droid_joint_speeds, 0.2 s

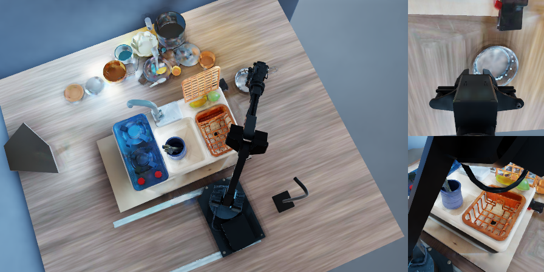R joints -39 32 -12 -1 67 -127, 326 -266 33, 7 -3 -100, 100 -2 7, 25. Camera -27 76 1131, 23 -9 -97, -41 -91 -1

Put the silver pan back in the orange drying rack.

[0.00, 0.06, 0.03, 0.00, -0.08, 0.00, 0.53]
